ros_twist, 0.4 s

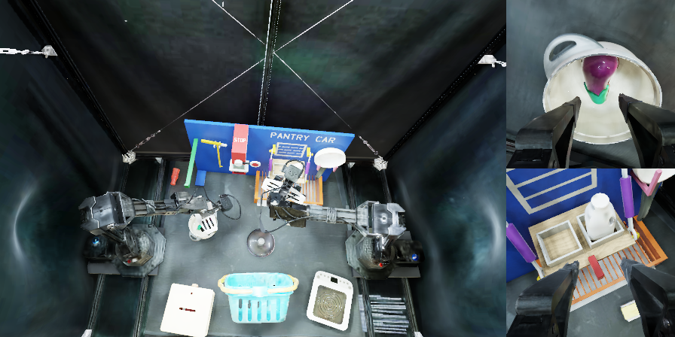R 216 -110 243, 72 -34 -60, -45 -89 -4, 42. L 106 217 56, 1 4 -100, -88 -48 -3, 39. Camera -231 66 1244, 45 -4 -89, 1 -100 5

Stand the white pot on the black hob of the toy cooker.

right_twist: {linear: {x: -0.078, y: 0.083, z: -0.045}, angular: {x: 0.31, y: 0.34, z: -0.13}}
right_gripper: {position: 0.031}
left_twist: {linear: {x: -0.006, y: 0.006, z: 0.088}, angular: {x: -0.01, y: 0.00, z: 0.00}}
left_gripper: {position: 0.038}
